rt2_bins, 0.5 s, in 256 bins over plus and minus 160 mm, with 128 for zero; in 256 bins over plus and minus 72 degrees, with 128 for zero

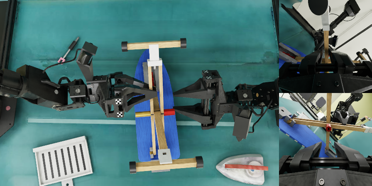R 1 -83 123, -7 100 0, 66 5 75, 32. L 12 -11 191, 8 -100 0, -65 -6 76, 10. Camera -164 5 799, 27 1 -96, 0 -100 -1

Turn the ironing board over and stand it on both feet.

0 127 157 129 127 129 128 111 128 128 128 128 128 128 255
